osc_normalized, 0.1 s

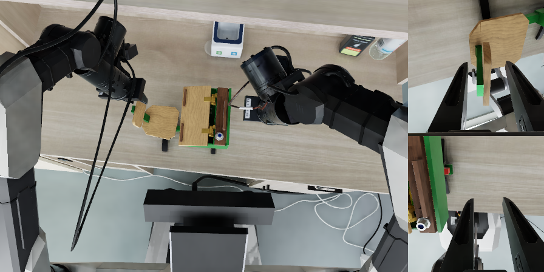R 355 -128 226, 28 3 -96, -4 -100 -4, 27. L 397 167 164, -3 -29 -96, -14 -95 30, 34. Camera 152 -2 830, 23 0 -97, 2 -100 0

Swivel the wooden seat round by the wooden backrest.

[0.000, 0.000, 0.000, 0.000, 0.000, 0.000, 0.48, 0.002, -0.007, -0.024, 0.000, 0.000, 0.000, 0.38]
